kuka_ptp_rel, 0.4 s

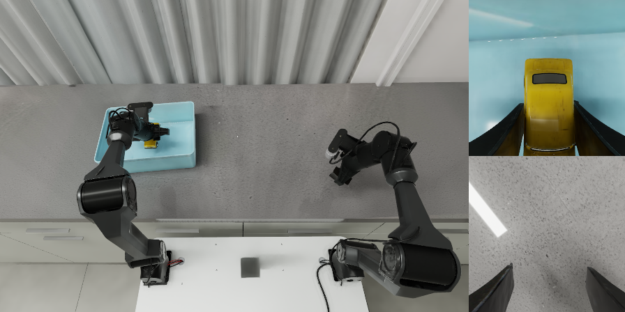R joints -10 67 -54 15 68 -64, 235 -275 101, 29 17 -94, 78 -62 13, 67. L joints 8 92 -69 -10 42 14, 397 339 63, 48 0 -88, 3 -100 2, 41. Camera -169 30 781, 55 2 -83, 0 -100 -2

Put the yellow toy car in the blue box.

R: GRIP(67.8)
L: PTP_REL {A1 0.06, A2 2.32, A3 0.85, A4 -0.22, A5 0.12, A6 0.23}
L: GRIP(0.0)
